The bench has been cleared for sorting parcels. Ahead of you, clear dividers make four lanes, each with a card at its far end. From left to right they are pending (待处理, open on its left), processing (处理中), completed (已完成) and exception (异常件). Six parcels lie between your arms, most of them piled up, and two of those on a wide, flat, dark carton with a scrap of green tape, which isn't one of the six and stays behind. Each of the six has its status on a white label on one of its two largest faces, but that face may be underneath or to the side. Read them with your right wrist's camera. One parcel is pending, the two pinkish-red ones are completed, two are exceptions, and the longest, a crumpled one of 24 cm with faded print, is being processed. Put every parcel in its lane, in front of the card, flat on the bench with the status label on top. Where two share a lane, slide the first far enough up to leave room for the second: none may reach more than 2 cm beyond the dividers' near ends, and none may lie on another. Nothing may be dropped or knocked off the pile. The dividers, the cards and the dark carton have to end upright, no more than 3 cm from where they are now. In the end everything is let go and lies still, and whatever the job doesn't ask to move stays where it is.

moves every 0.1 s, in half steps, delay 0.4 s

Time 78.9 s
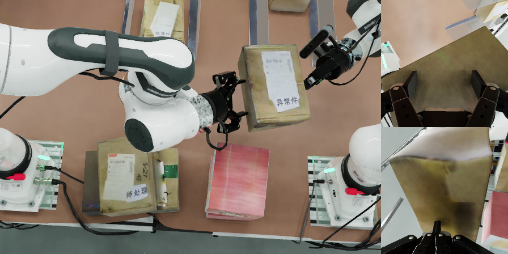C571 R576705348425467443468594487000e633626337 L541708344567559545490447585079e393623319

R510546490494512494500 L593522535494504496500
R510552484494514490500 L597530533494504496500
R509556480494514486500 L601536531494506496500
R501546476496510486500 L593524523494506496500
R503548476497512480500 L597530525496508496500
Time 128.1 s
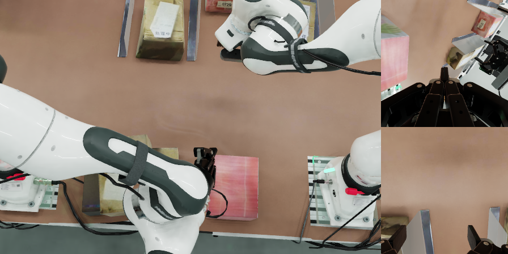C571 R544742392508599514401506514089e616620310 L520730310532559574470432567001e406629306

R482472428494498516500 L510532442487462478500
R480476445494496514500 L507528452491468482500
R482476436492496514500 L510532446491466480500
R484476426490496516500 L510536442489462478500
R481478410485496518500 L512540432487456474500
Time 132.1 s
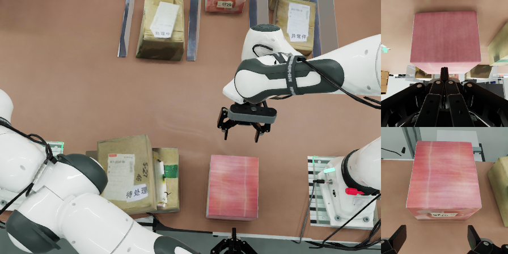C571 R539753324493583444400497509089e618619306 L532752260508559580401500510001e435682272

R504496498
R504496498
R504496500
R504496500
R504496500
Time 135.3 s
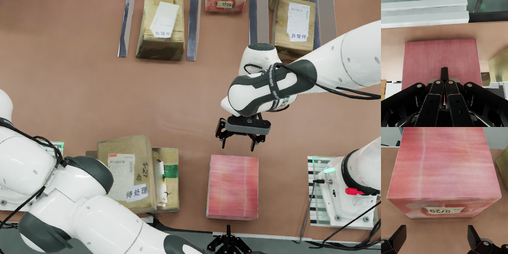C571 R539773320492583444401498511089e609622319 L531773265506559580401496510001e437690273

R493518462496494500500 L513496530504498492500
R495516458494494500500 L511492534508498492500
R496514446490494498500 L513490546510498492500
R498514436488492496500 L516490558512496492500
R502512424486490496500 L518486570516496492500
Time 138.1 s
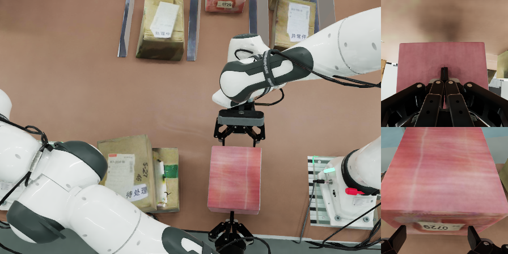C571 R540761319506572430402516507089e607625325 L535763274516550585402518509001e436677277

R510492490446496448500 L535442589536488445500
R510492492449498449500 L531446587536488445500
R506492494453502449500 L528448585534486445500
R504492494455504449500 L526452585534484443500
R502494496458506447500 L524454583532484443500
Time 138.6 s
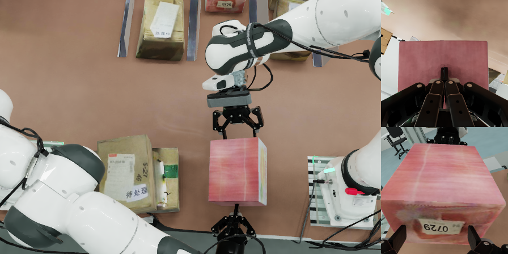C571 R542756323519549415409541503089e601634341 L538759279525534591410543508001e435677275

R502496496458506447500 L522454581532484443500
R500496496460508447500 L520456579528482443500
R496494496460508447500 L518458578526482443500
R494494494462510445500 L516462576524482441500
R494494496464510445500 L512464576524482441500
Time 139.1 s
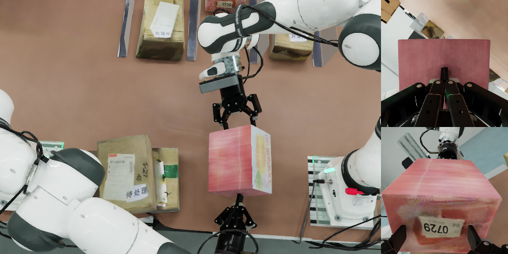C571 R542752331521524405425567501089e596647355 L539755288525516595427568507001e435681273

R494496496466510445500 L510468576524482441500
R494496496468510445500 L506470576522482441500
R494496494470510445500 L506472576520482441500
R496494494472508445500 L504474576520482441500
R496496494474508445500 L502476576518482441500
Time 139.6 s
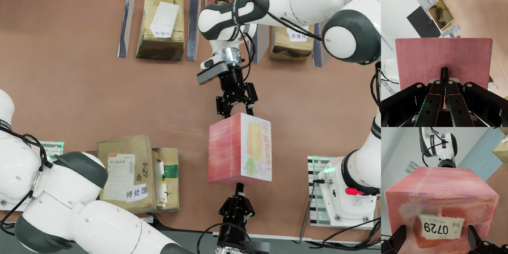C571 R541750337515509401446584500089e594655361 L539752294519505598448585506001e436685273

R494496494476510445500 L502480578516482442500
R494498494478510445500 L500484578514482442500
R494502494480510445500 L500486580512482442500
R494504494484512444500 L498488582510482442500
R496508494486512444500 L496490584508482442500
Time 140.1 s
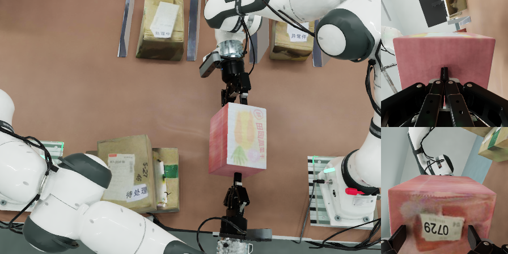C571 R538747344503499400475597499089e595659365 L537749301510495599476597507001e437690273

R498508492488512444500 L492490586506480442500
R500510492490512446500 L490492586506480442500
R500510490494512446500 L489494588504480444500
R502512486496512446500 L489496590504480444500
R504514484498512444500 L491498590502480444500
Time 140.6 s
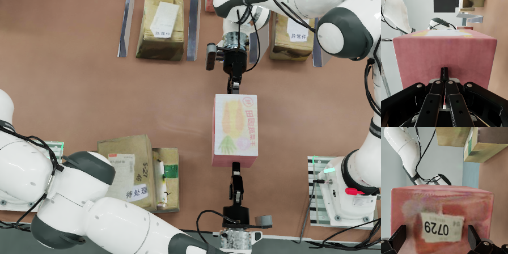C571 R534745351488498401506600497089e596659366 L535748309501492600507599508001e439693276

R505516482498512444500 L491498590502480446500
R507516478500512446500 L493496588500480446500
R509518476500514446500 L495496588498482446500
R511520474502514446500 L497494590499484448500
R515522474504514446500 L499494592497484448500e511472532
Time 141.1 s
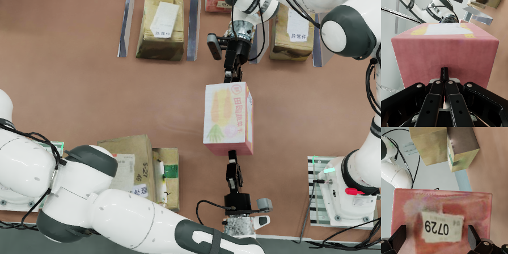C571 R531745361474509404538592498089e598655364 L532748319489495599539592509001e441693279

R519528473506512446500 L501494594497486448500e509464534
R521530475506512446500 L503492596497488450500
R523534475509510448500 L503488598497488450500
R527538475511508448500 L501488600497488452500
R531542477512506446500 L501490600495490452500
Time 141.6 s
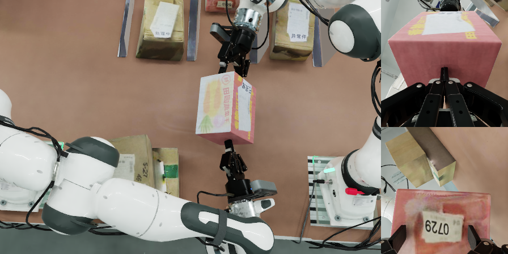C571 R530746370465526410564577498089e600649359 L530750327480506598564577509001e442690284

R535544477512506444500 L503490602495490452500
R537546477514504444500 L501492602493492454500
R537546479514504446500 L501492602493492454500
R539548481514502446500 L501492604493492454500
R540552483514502446500 L501490604493494454500
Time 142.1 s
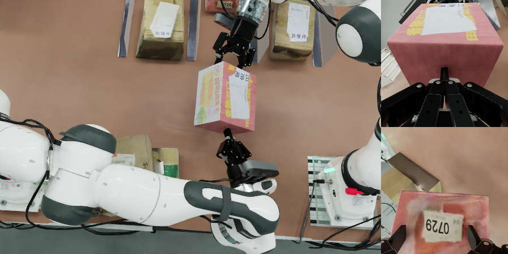C571 R530749379463546419580559496089e600644354 L530752335477518596580559508001e443683288

R540556485516500444500 L501492606491494456500
R538558489516500444500 L499492608491496456500
R536560491516498444500 L497494610491496458500
R534560493514498446500 L497496612491496458500
R532562491513496450500 L497500614493498462500
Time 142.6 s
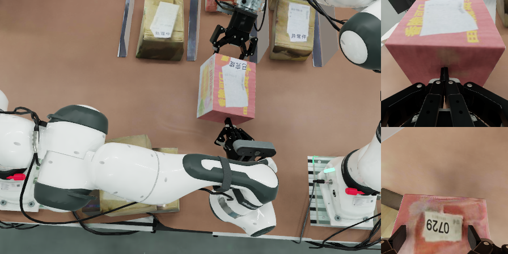C571 R531755391471570435594533494089e598640349 L532756346482536592594534506001e441670296

R530564489509496454500 L499500612497500468500
R527560475501494462500 L499490600503500478500
R525564467495492468500 L505486594510500484500
R525566461493492470500 L511482592514500486500
R527568461493490472500 L515480590516502486500
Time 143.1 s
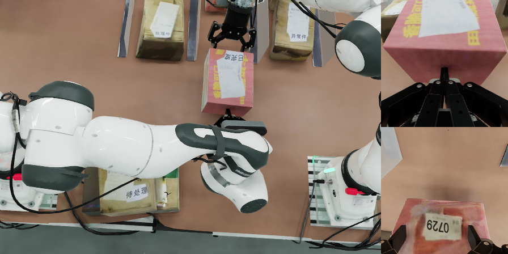C571 R533759400485585449599513492089e596640347 L532761353489551585599514504001e438661302

R527564459491490474500 L517476590516502488500
R525560453489490476500 L517474588518502491500
R525556451487490480500 L518472586520502493500
R523554447487490480500 L520472583520502495500
R522556445487490482500 L522474583522500495500
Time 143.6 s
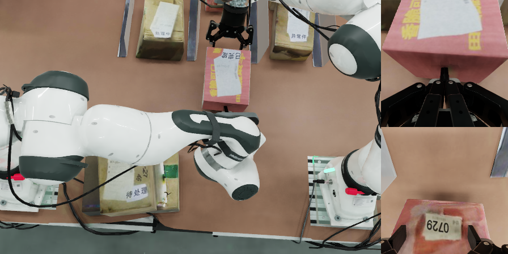C571 R533763403490588454599506490089e593642347 L531766357493556583600507504001e437659305

R522556445485490482500 L522476583522500495500
R522552443485490482500 L524474583522500495500
R524548443485490482500 L524472581522500495500
R524546443486490484500 L524468581522500495500
R524544441486488484500 L526466581522500495500
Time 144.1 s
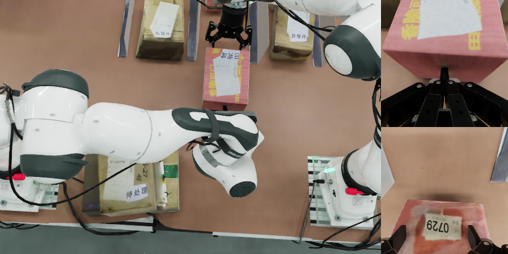C571 R532765404491589455599505490089e592643348 L531768358493557582600507503001e437659305

R524542441486488484500 L526466581522500495500
R524542441486488484500 L526466581522500495500
R524542441486488484500 L526466581522500495500
R524542441486488484500 L526466581522500495500
R525542449486484484500 L528462585522496495500
R527540459484480484500 L531458589522494495500
R525542473484478484500 L535452605522492497500
R526542485482478487500 L537448615522494497500
R526544499480482487500 L538450629522496499500
R528544507478486487500 L536454637522498501500
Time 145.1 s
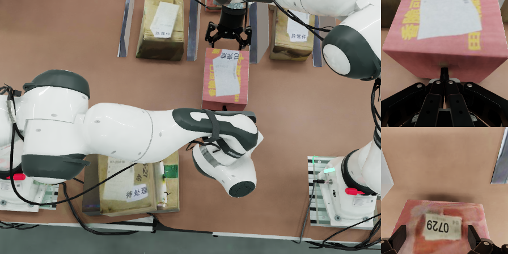C571 R532766406492589455599505491089e591645349 L531769359493556582600507504001e438659306

R526544509478486489500 L536462641520500501500
R524542507478486489500 L538470643520502501500
R520552491480486491500 L536484629520502499500
R515560478480488491500 L533496615520502497500
R513566460480488491500 L533502593520502497500
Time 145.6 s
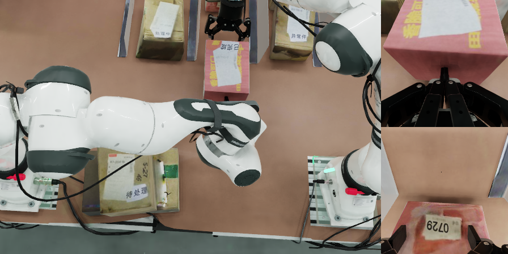C571 R533767415492589455600505493089e590650354 L532766368491556583600506507001e439661309

R513566448480488491500 L532502575520502497500
R512562444482488493500 L532500565520502497500
R512558444482490493500 L532496563520502495500
R510554446484490492500 L532496559518502495500
R511556448484492492500 L530500557518502495500
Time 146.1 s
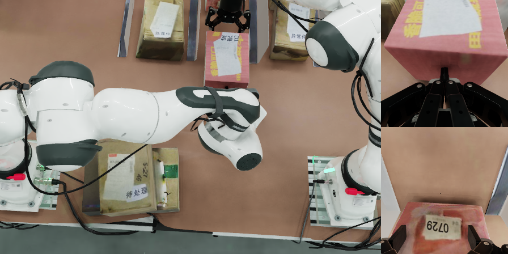C571 R533771423492589455600505493089e589656359 L533770376490556582599507508001e440663312

R511558450484492494500 L528506555516504496500
R511560450484492494500 L528512553516504496500
R511558450484492494500 L527514551516504496500
R509552450484492494500 L527514549516502496500
R509552450484492494500 L527514549514502496500
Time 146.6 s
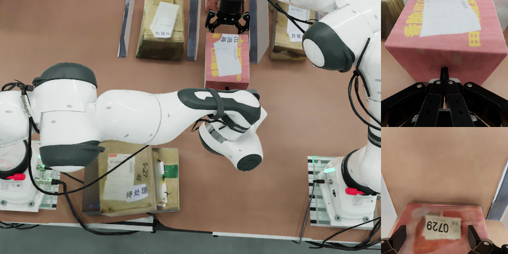C571 R533774423493589455600505494089e588658360 L534771376490556582599507508001e441664312

R509550450484492494500 L527514549514502496500
R509550450484492494500 L527514549514502496500
R509550450484492494500 L527514549514502496500
R509550450484492494500 L527514549514502496500
R509550450484492494500 L527514549514502496500
R509550450484492494500 L527514549514502496500
R507538462488494496500 L519510537512502498500
R505526474492496496500 L513508524508502498500
R504514488496498498500 L506504512504500500500
R500500500500500500500 L498500498500500500500
R500488516 L498500494
R505478532 L500500488498500500500
R511466544 L503498480492502498500
R516456554 L505496474488504496500
R518460554498500494500 L507494472486504496500
